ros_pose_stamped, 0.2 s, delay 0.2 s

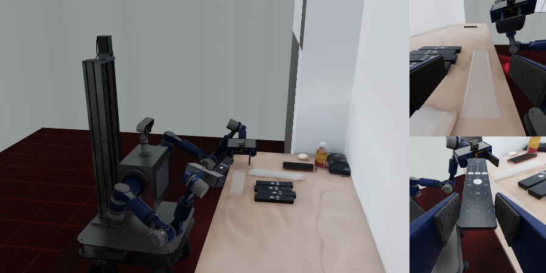R 489 -262 106, 19 92 -34, 94 -27 -21, 41. L 575 -52 79, 9 -97 -21, -100 -9 0, 78. Base. Camera 769 -1820 856, -20 92 -34, 98 21 0
right_pose: {position: {x: 0.4887, y: -0.2620, z: 0.1064}, orientation: {x: -0.689, y: -0.442, z: -0.402, w: 0.409}}
right_gripper: {position: 0.0415}
left_pose: {position: {x: 0.5749, y: -0.0523, z: 0.0786}, orientation: {x: 0.574, y: -0.524, z: 0.465, w: 0.423}}
left_gripper: {position: 0.0780}
base: {forward: 0.0000, left: 0.0000, turn_left: 0.000}

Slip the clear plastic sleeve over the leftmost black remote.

right_pose: {position: {x: 0.4822, y: -0.2704, z: 0.1068}, orientation: {x: -0.677, y: -0.484, z: -0.395, w: 0.389}}
right_gripper: {position: 0.0000}
left_pose: {position: {x: 0.5718, y: -0.0515, z: 0.0774}, orientation: {x: 0.574, y: -0.529, z: 0.461, w: 0.423}}
left_gripper: {position: 0.0778}
